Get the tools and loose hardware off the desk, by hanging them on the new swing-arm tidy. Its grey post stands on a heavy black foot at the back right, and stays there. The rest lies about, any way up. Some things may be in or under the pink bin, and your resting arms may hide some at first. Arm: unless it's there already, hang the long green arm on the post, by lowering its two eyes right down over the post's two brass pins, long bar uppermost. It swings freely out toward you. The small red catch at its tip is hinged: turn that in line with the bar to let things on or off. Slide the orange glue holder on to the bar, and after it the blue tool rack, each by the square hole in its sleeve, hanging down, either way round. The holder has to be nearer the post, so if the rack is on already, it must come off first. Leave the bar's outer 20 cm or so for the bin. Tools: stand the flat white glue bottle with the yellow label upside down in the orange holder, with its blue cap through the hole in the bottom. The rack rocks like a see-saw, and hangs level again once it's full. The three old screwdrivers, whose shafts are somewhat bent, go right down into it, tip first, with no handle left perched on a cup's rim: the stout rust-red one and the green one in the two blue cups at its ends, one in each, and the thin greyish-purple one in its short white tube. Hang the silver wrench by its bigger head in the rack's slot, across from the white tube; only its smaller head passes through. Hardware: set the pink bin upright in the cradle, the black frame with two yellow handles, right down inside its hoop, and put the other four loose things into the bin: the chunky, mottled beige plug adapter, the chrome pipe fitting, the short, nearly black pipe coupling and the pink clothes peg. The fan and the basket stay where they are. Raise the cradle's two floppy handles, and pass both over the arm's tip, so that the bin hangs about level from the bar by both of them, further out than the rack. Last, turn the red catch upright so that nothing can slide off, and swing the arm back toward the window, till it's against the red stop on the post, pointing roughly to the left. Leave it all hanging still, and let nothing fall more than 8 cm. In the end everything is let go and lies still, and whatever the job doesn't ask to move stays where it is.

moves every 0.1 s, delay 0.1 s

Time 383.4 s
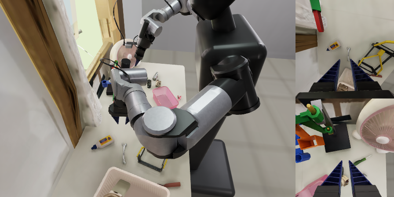C545 R481664496460591505512500599023e557573524 L472663370484598507598515510035e511587311

L502524473495496491500
L502526475494496490500
L503517485496498494500
L501516490497499496500
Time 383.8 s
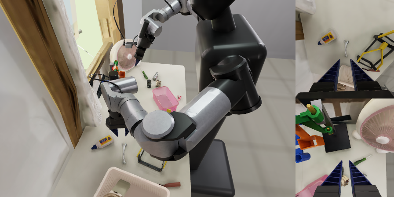C545 R481664496460591505512500599023e557573524 L473673360496600498599504514035e511592311

L500520490498499496500
L501521489498498496500
L501512493
L500510498
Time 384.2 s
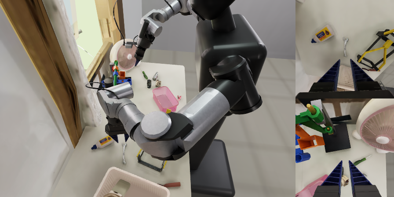C545 R481664496460591505512500599023e557573524 L472679357501600496599500516035e511594313

L500512500
L501513499
L500510499
L500508499
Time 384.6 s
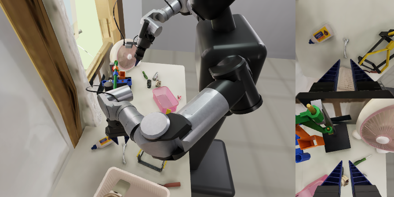C545 R481664496460591505512500599023e557573524 L472683357501600496599500516035e511596314

L501508499
L501508499
L501508499
L501507499
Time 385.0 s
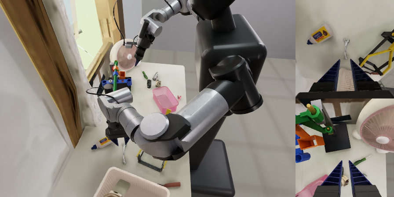C545 R481664496460591505512500599023e557573524 L472685357500600496599500516035e511597314

L501504499
L501502500
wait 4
L500512499
L501522499500501500500
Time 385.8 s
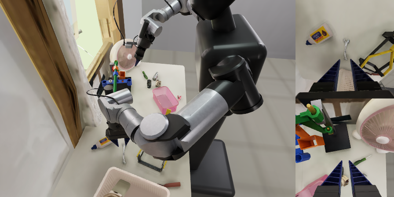C545 R481664496460591505512500599023e557573524 L471687357500600496599500515035e511599315

L503526498
L501522498
L501516498
L501513499
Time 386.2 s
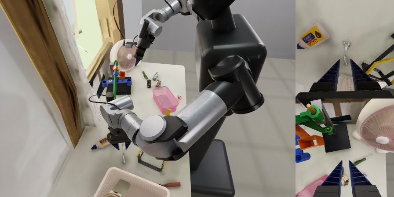C545 R481664496460591505512500599023e557573524 L472696356500600496599500515035e511603317

L501512500
L501510499
L500508499
L500507499500501500500
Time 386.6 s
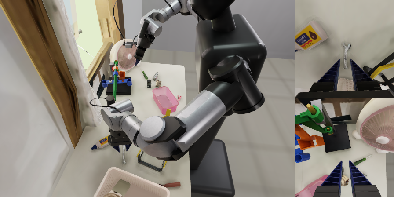C545 R481664496460591505512500599023e557573524 L472700356501600496599500515035e512605318

L500507499
L501505499
L501505500
L500506500
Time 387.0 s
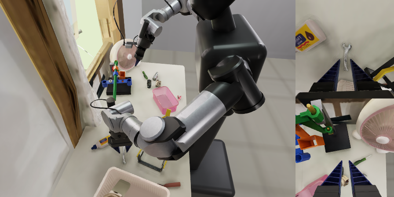C545 R481664496460591505512500599023e557573524 L472703356500600496599500514035e512606318

L501504499500500500464
L501501499500500500464
L500500500500500500479
L500500500500500500489
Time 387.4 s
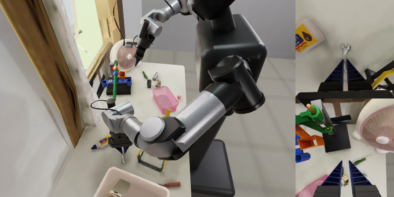C545 R481664496460591505512500599023e557573524 L472704356500600496599500514011e512606318

L500500500500500500489
L500500500500500500489
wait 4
R502498486497505496500 L500486500
R504495473494510493500 L501473501
R501490467492510493500 L503472512506498501490
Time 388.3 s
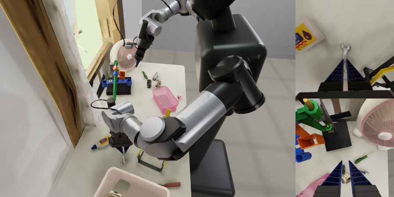C545 R483664492464593504518503598023e555574523 L473701356501600496599500514011e512605317

R502490469493510492500 L508479523511497501490
R501491469494511492505 L512484527513496501490
R501491468494511492505 L513485529513496501490
R502491468494511492507 L514485528513496501490
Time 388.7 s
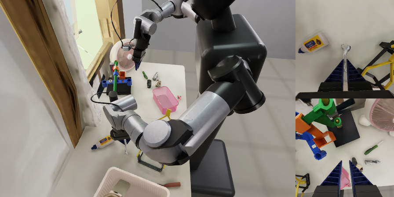C545 R485661477479598498536510593027e545576519 L477692366499599513598498520011e515602311

R502491468494511492500 L514485529514496501490
R502491469495512491506 L514485528514496500490
R501491469495512491500e479511483 L513485528514496499490e513507489
R501491468496511491506e480512482 L513485528514496500490e513508490
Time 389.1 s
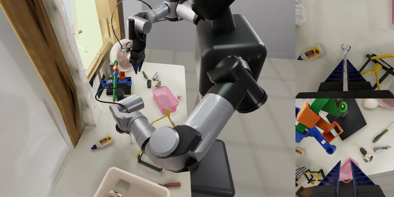C545 R486657464491599493553511584035e537579513 L482686378498595532597494525011e519602306

R503492468496512490505 L514485529514496500490
R502492468496512490507 L514485528513496499490
R502492469497511491505 L513485528514496499490
R502492469498511491506 L514485528514496499490
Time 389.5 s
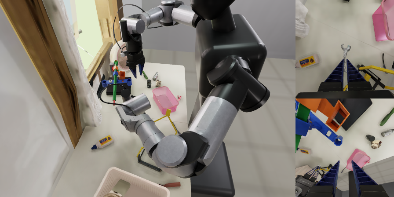C545 R488655450505599488568505573043e528582504 L487680390496586551595487529011e524605303

R503491469498511490500 L514485527513496498490
R503492469498512489500 L514484527514497498490
R503493469499512489500 L514484528514497498490
R501496483500506494500 L509491517508498499490e510511500
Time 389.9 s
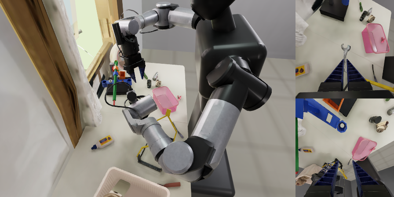C545 R490652438517597483579497561047e522583497 L492675400495576565593480531011e528607301

R501496486500505495500 L507492515507499499490e509512501
R502495482500508493500 L508490517509498499490
R502495480500507494500 L509489518509498499490
R500497490500504497500 L505494510505499499490
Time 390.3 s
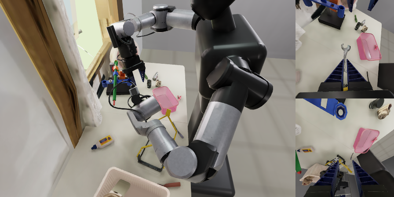C545 R491650429525595481584488552047e518583490 L496671408494567574591474531011e532612301

R500497492500503497500e496492493 L504495508504499500490
R501497491500504496500e495491492 L504494509505499500490
R500498491501503497500 L505494510505500499490
R500499492501503498500 L503495508504500499490
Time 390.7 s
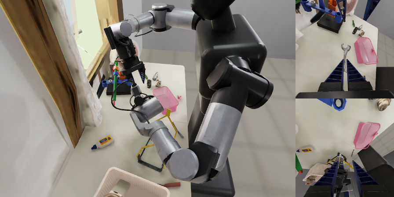C545 R492649426529593480586484549047e517582486 L498669411494562578591471530011e533614301

R500498493500502498500 L502496506
R500498495500502498500 L502496505502499500490
R500498495500502498500 L503496506503499500490
R500498494500502498500 L503496506503499499490
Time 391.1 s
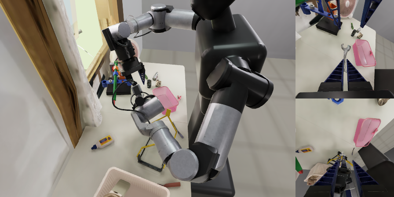C545 R492648423532593479587481546047e516582484 L499668414493560580590469530011e534615301

R500498495e498492496 L502496505
R500499498e499492498 L501497503
R498500502 L501498501
hold
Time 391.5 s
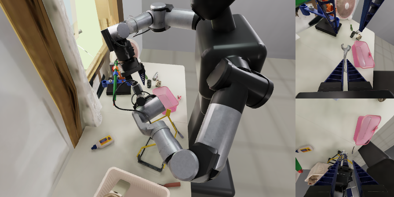C545 R492648422533592479587480545047e515581483 L499668415493559581590468531011e534615302

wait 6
R502509498499501499500
R504517497498502498500
R506520498498502498500
R505513498
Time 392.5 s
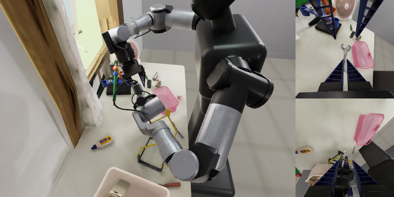C545 R493653421533591476588480544047e516583484 L499667415493559581590468530011e534616302

R505510498
R504509498
R504509498
R504507498
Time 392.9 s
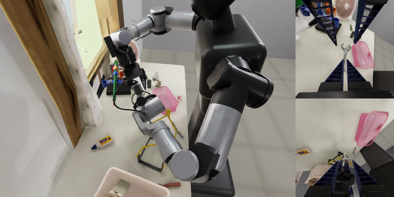C545 R494657421533591475588480544047e516585484 L499667415493559581590468530011e534615302

R504506498
R503506498
R503507498
R503506498
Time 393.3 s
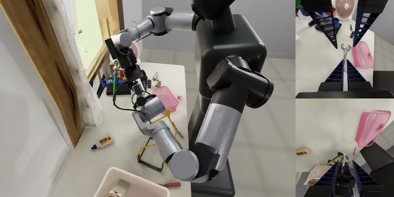C545 R495659420533591475588480543047e516586484 L499667415493559581590468530011e534615302

R503503498499500499460
R502501499499500499460
R501501499500500500467
R501500499500500500473
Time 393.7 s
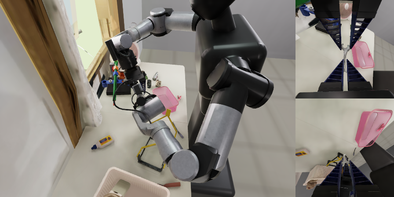C545 R496660420534591475588480544027e516587484 L499667415493559581590468530011e534615302

R501500499500500500473
R501500499500500500473
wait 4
L500500501501500500516
L500500501501500500516
L500500500500500500513
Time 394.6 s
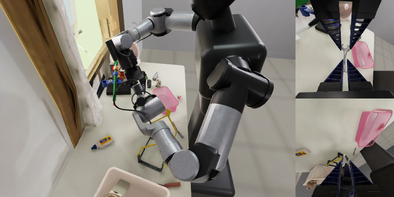C545 R496660420533591475588480544027e517587484 L499667415493558581590468530019e534616301

hold
hold
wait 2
L501493489
L501486479
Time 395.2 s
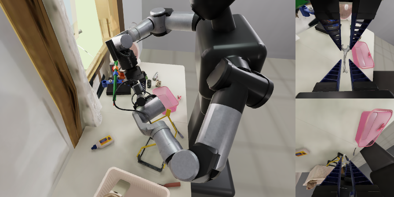C545 R496660420533591475588480544027e517587484 L499666413494558581590468530026e535613300

L501483476
L503483477
R494495506501494504490 L502490486
R489489513502488508490 L500497496
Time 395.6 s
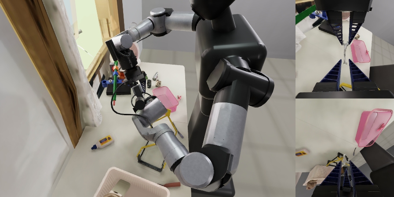C545 R495659420533591476586481547027e516586484 L500660404493558581590469530026e538607294

R485485516503485509490
R485485517503485509490
R484485516502486510490 L489501510504499506500
R484484517502485510490 L477502519506497512500
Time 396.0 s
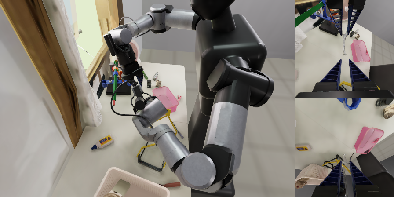C545 R490654426526596485578489562027e516581484 L499660405492557582591470530026e538607294

R485483517503485510490 L474505521506495512500
R485483516503485510490 L474504521506496512500
R486483516503485510490 L474505521506496512500
R486483516503485510490 L473505521506495513500e507530521
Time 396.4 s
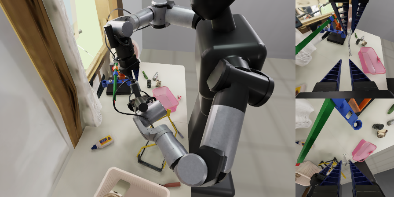C545 R484648433514599493563497578027e516576485 L488660414477546586593485533026e539616300

R485483516502485510490 L474505521505495513500e509531524
R485484516502485510490 L473505520505494513500
R485485517503486510490 L484503511503496507500
R486485516503485510490e507483510 L496503502
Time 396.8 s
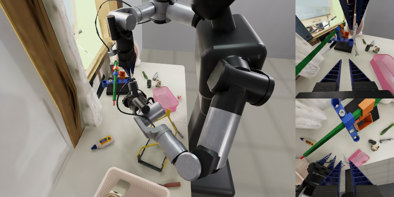C545 R478641440501600498544501590027e518571489 L477661423464534587592500539026e541627308

R485486516502485510490e508484511 L499502499
R486489517503486510490 L499502499
R486491517503486510490
R487492515503485509490
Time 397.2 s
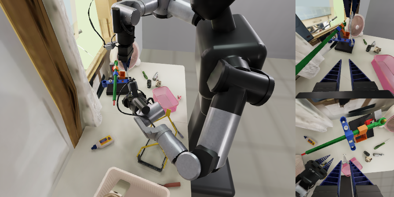C545 R472636447485599500520503598027e521566494 L477662423463534586592500539026e541628309

R492495510502491505490
R493498508501493505490
R490498510501491507490
R491498511502491506490
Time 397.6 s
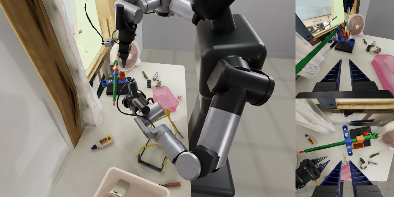C545 R468634451476597500506502600027e524565497 L477662423463534586592500539026e541628309

R496499506501495503490
R496500505501496503490
R495500506501495503490
R496500506501495503490
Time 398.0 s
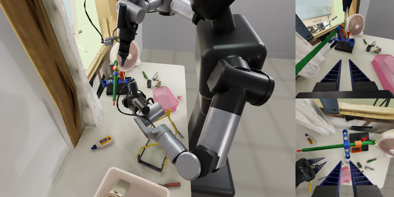C545 R466634453472596499499501600027e525565500 L477662423463534586592500539026e541628309

R495500506501496503490
R495500505501496503490
R495500506501495503490
R497500505501496503490
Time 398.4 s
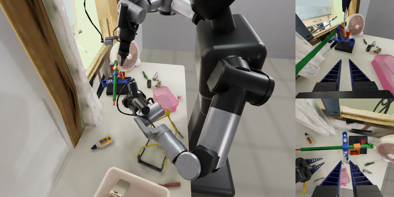C545 R464634455468595498491499600027e527565502 L477662423463534586592500539026e541628309

R498500503
hold
hold
hold
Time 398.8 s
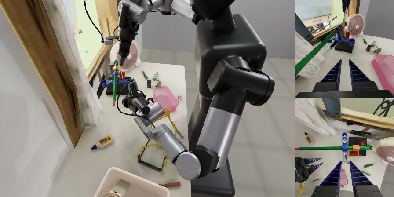C545 R464634455467594498489499599027e528565503 L477662423463534586592500539026e543630311

R500506502 L497509500503494495500
R501512503499500502490 L494518500506488490500
R502515503 L493522495507486488500
R502514502 L490521490506487488500
R501517500 L488520486506487487508
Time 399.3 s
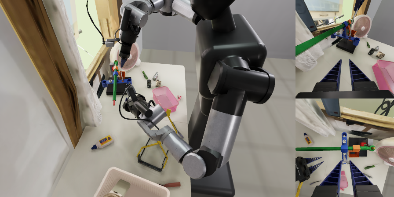C545 R464639456465593497490499599027e529568504 L474669422453533582582482554026e550635315

R501521500 L488519483506487487508
R501524501 L487519480505487486510
R501524501 L487518479504487486507
R502524501 L486516477503487486510
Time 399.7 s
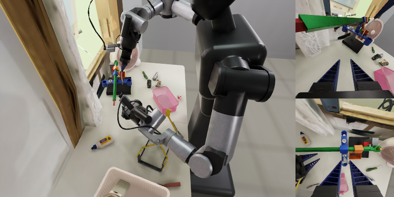C545 R463648456464593497490499599027e528571505 L468677414445537575565463566039e555639319

R502523501 L487516476502488485507
R502523499 L486513475501488485509
R500523498e498518498 L486512474501489485507
R498524498e497519497 L487510474500489485509
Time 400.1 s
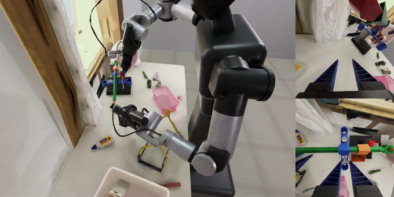C545 R464658456464593497489499599027e528576504 L463683404443548567543448574050e556641322

R498523498 L486509475498489485506
R498513499 L487506478497489485508
R500505501 L487505477497489485506
L488504478496489486508
